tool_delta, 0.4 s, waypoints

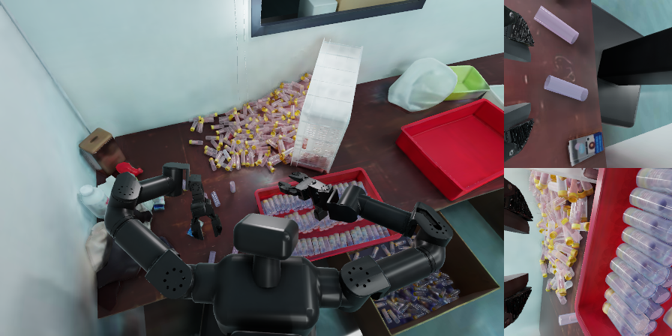R 151 1061 675, -51 54 66, -80 -1 -61, 46. L -176 1158 453, 17 79 -59, -97 4 -23, 48. Camera 1234, 0 82 57, 100 0 0

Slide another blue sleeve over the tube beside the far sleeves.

R500500500500500500500 L533499547473492528501
